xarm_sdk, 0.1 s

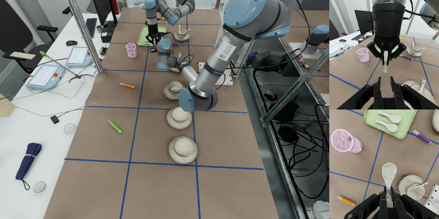R 510 -119 187, -8 12 -99, -96 -28 4, 16. L 485 -41 195, 23 -72 -66, -94 -33 2, 34. Camera 385 1103 1016, 2 -57 -82, -100 -4 0
right.set_servo_cartesian([510.1, -119.5, 186.7, 177.7, 7.8, -74.3])
right.set_gripper_position(159)
left.set_servo_cartesian([484.6, -40.9, 195.4, 177.9, -48.8, -69.1])
left.set_gripper_position(325)

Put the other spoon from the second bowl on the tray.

right.set_servo_cartesian([532.6, -206.4, 167.2, 178.7, 5.5, -94.8])
right.set_gripper_position(0)
left.set_servo_cartesian([439.6, 33.2, 193.7, 169.6, -32.9, -58.6])
left.set_gripper_position(326)
